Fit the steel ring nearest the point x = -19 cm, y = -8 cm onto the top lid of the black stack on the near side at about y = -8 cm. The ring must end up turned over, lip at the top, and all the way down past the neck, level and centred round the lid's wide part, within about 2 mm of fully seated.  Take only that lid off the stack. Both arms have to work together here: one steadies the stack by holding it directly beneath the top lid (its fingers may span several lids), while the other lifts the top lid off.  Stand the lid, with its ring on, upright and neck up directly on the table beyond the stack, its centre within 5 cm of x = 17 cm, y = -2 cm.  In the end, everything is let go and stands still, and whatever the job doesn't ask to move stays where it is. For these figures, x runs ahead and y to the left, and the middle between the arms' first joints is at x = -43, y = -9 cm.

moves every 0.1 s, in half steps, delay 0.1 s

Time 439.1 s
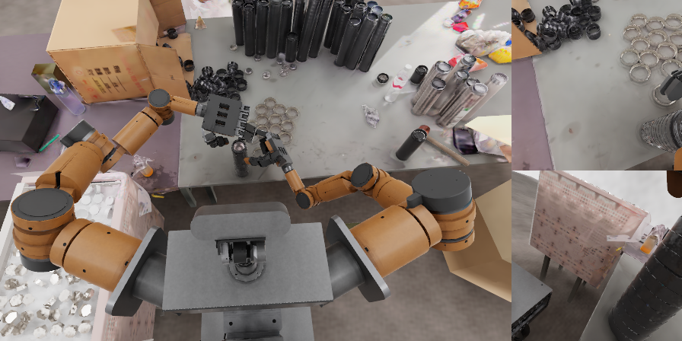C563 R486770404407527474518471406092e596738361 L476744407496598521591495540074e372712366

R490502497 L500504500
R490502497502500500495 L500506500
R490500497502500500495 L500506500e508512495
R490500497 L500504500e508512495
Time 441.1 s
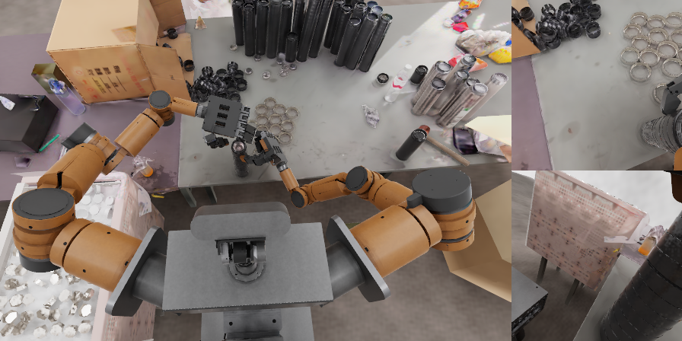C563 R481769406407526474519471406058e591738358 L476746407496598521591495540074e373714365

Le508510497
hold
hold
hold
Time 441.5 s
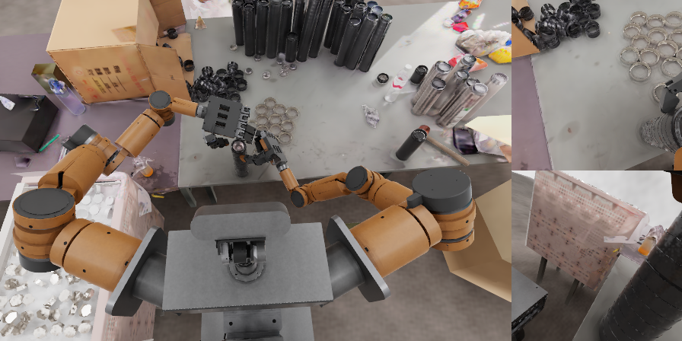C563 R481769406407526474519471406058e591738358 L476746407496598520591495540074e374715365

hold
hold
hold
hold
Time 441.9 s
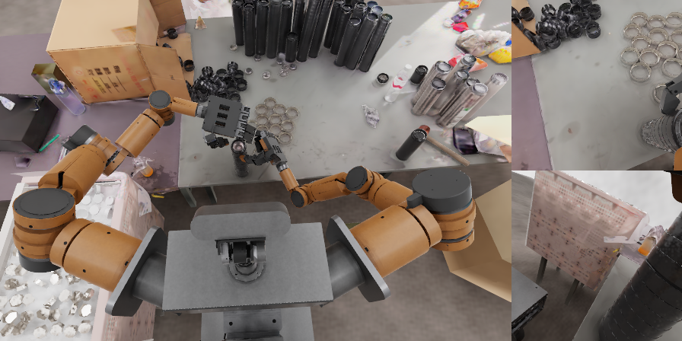C563 R481769406407526474519471406058e591738358 L476746407496598521591495540074e374715365

hold
L500512498
L502524498
L502528498
L502528498
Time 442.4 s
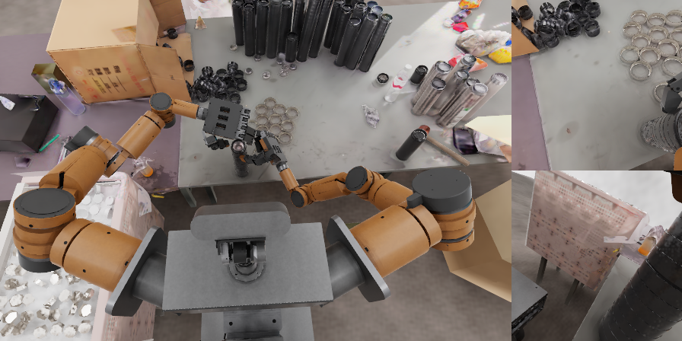C563 R481769406407526474519471406058e591738358 L476749407496598521591495540074e375716364

L500518498
L500516500
L500522502
L500520498
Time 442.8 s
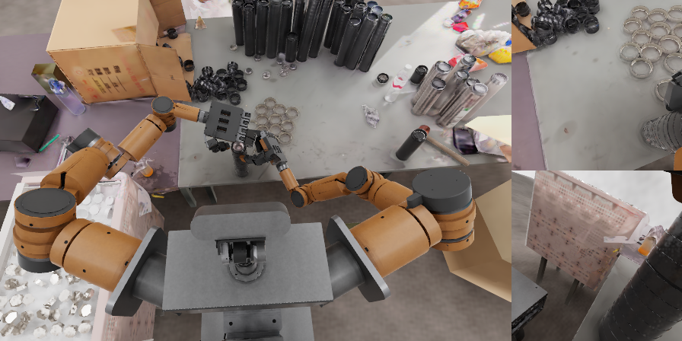C563 R481769406407526474519471406058e591738358 L476753407496598521591495540074e375718363

L500516498
L502512500500500500495
L502510500500500500495
L502506498500500500495
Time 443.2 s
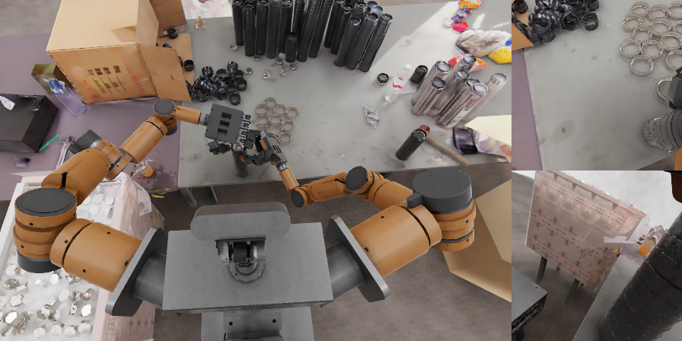C563 R481769406407526474519471406058e591738358 L476757407496598521591495540069e376719362

L504504498
L504504498500500500494
L504502498
L504502498500500500492
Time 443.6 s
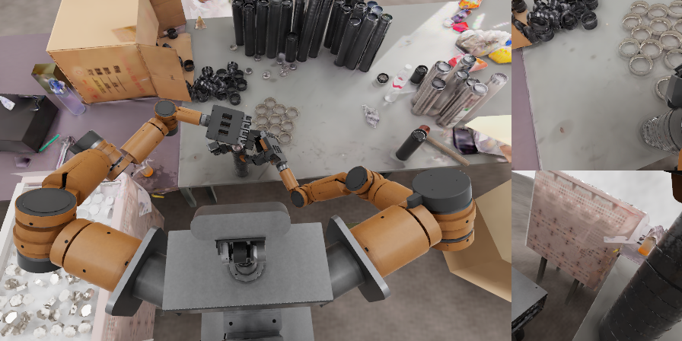C563 R481769406407526474519471406058e591738358 L477757406496598521591495540059e377720362

L504502498500500500494
L504504498500500500493
L506504498
hold
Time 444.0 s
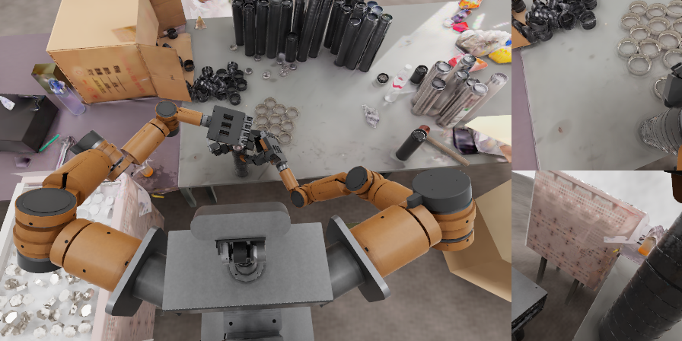C563 R481769406407526474519471406058e591738358 L478758406496598521591495540045e377720362

hold
L500496502
L500490502
L500484500
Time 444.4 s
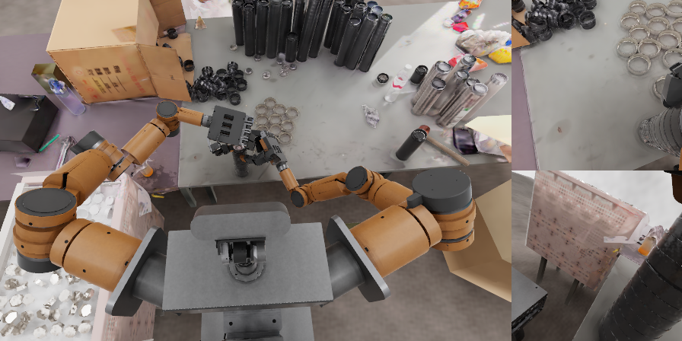C563 R481769406407526474519471406058e591738358 L478758406496598520591495540045e378720362

L500480500
L500474500
L500468500
L500462502
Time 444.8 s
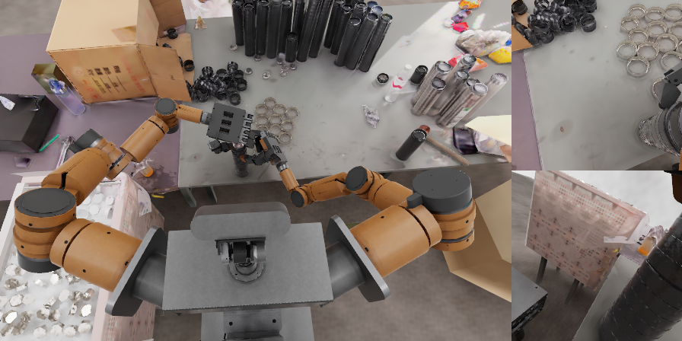C563 R481769406407526474519471406058e591738358 L478754406496598520591495540045e377718363

L500458502
L500476502
L500494502
hold
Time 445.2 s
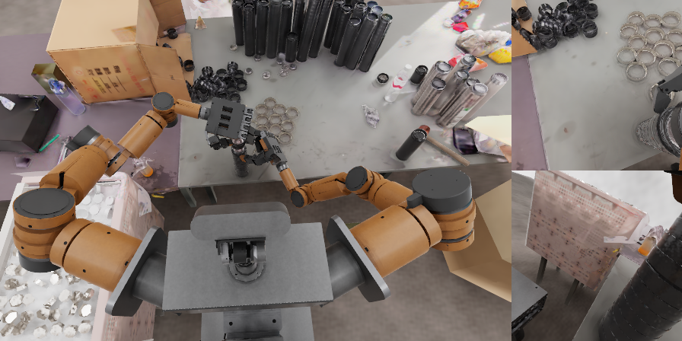C563 R481769406407526474519471406058e591738358 L478747406496598521591495540045e376716364

hold
R502502498500500498507 L500496500
R504504496500500498507 L500492500
R508504495500500500516 L500490500
R511504491500500500514 L500490500
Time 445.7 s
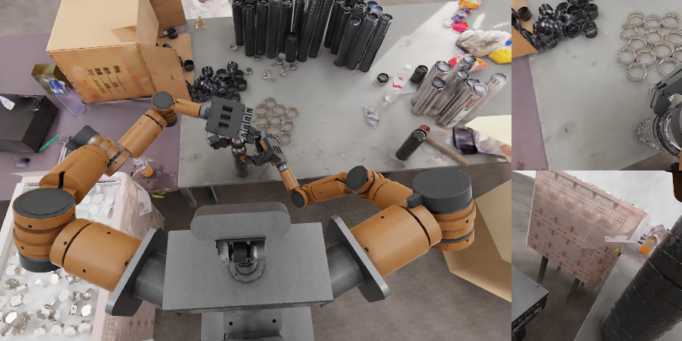C563 R481769405407527474518471406065e591738358 L478746406496598520591495540045e376715364

R516502495500500500512 L500490500
R522498500500500500507 L500490500
R524492504 L500492500
R523488508 L500494500
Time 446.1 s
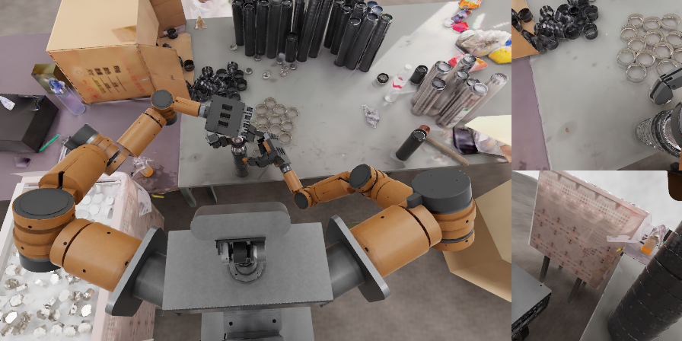C563 R485769404408527473519471406087e595738360 L478744406496598520591495540045e376714365

R523486510 L500494500
R518490507 L500496502
R516490505 L500496502
R516488505
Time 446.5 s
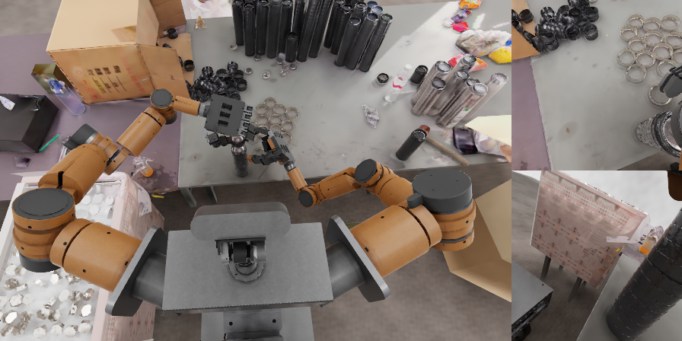C563 R489767405408527473519471406087e599736364 L478743406496598521591495540045e376714365

R516488507 L500496500
R514488505
R512490505 L500498500e506508496
R512490505 L500498500e508508497
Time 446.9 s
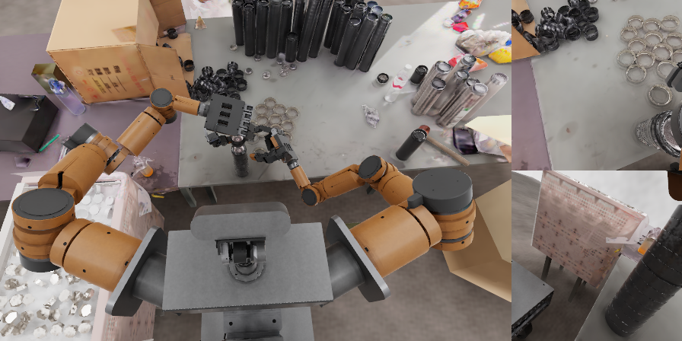C563 R492764406408527473519471406087e603734367 L478742406496598521591495540045e376714365

R510492503 L500496500
R508492503
R508492503
R506492502e514504499 L500498500
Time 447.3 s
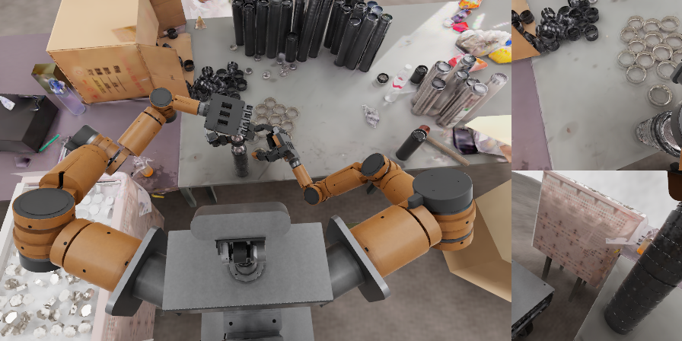C563 R494763407408527473519471406087e605733368 L478742406496598521591495540045e377714365

R506494502e514504497
R508496503
R506494502 L500498500
R504494502
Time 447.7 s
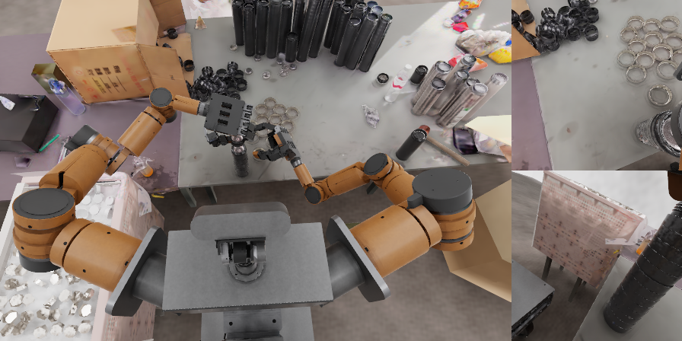C563 R495761407408527473519471406087e608734369 L478741406496598521591495540045e377714365

R504496502
R504496500 L500498500
R504496500
R502496502
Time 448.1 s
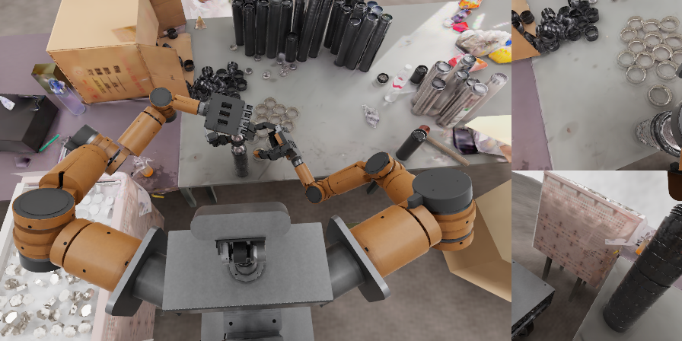C563 R496760407408527473519471406087e609733369 L478741406496598521591495540045e377714365

R502496502
R504496502
R504496502 L500498500
R504496500
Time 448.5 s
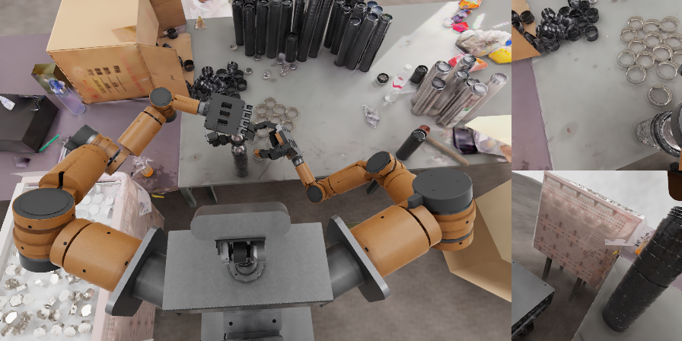C563 R497760408407527473519471406087e609733370 L478741406496598521591495540045e377714365

R504496500 Le508508497
R502496502e510506497 Le508508497
R502496502e510506495 L502498498
R504498502
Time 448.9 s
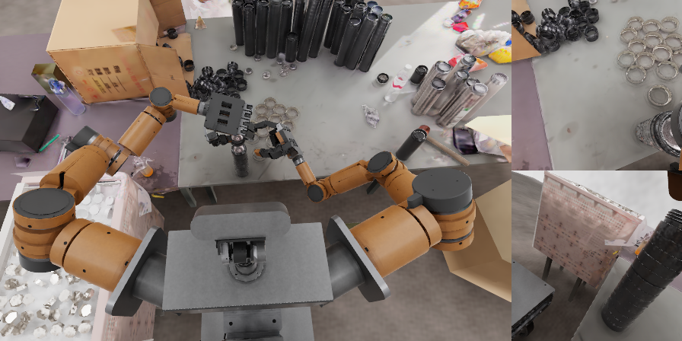C563 R497759408408527473519472406087e611733370 L478741406496598521591495540045e377715365

hold
hold
hold
hold
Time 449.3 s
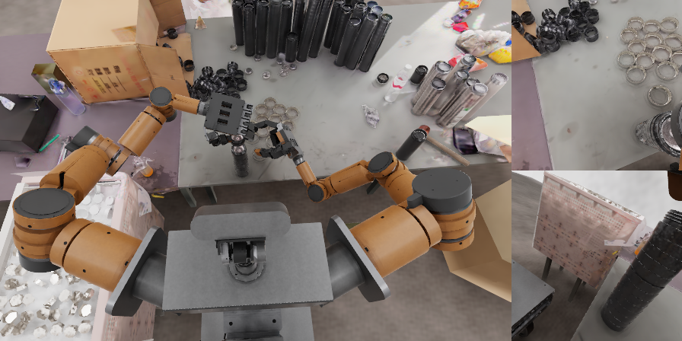C563 R498758408407527474519471406087e611733370 L478741406496598521591495540045e378715364

hold
L503500518500494494500e500508496
L507502569501478480500e501526488
L495512622502458470500e500544478
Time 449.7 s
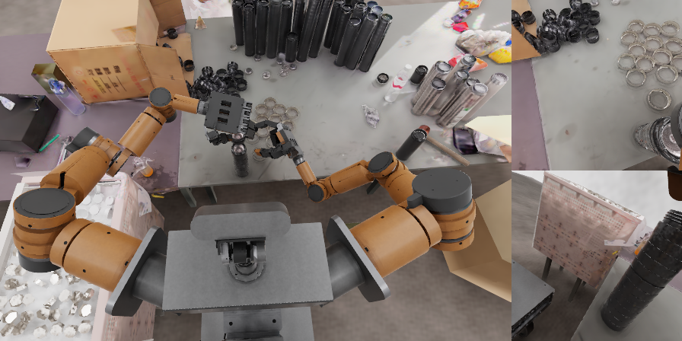C563 R498758408407527474519471406087e611733370 L479740411500598522589491544045e378717364

L469532646502446470500e496554472
L448548634500446478500e494550471
L451542587497464488500e496532480
L478520532498486496500e499512492
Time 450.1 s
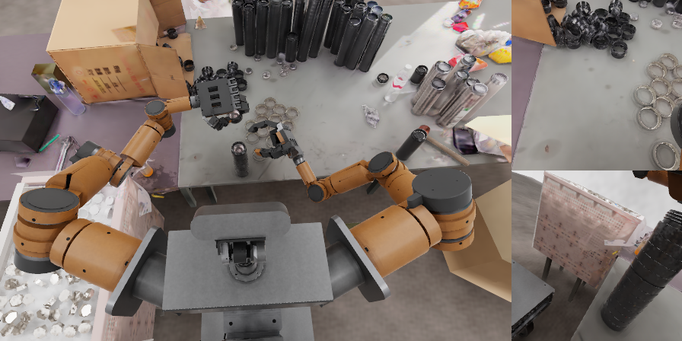C563 R498758408407527474519471406087e611733370 L472747439509596525565475572045e377726359

L498504504
L500500498
hold
hold
